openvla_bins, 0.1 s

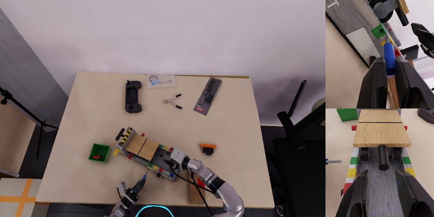R 19 230 971, -77 -10 63, 45 -78 43, 30. L -93 345 986, 61 -68 40, 33 -24 -91, 11. Camera 1099, -1 -48 -88

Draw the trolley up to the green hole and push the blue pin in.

128 128 128 128 128 128 94 128 126 129 127 128 127 0
